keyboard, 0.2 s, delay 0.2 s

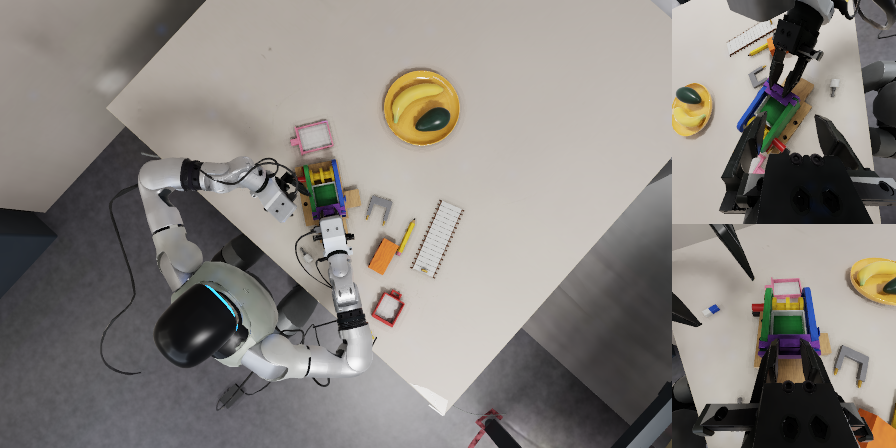R -18 1230 76, -17 51 85, 98 0 19, 26. L -87 1178 93, 62 71 -33, -69 29 -67, 61. Camera 1327, 0 100 4, 100 0 0

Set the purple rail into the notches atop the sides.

R> x26 L> x1
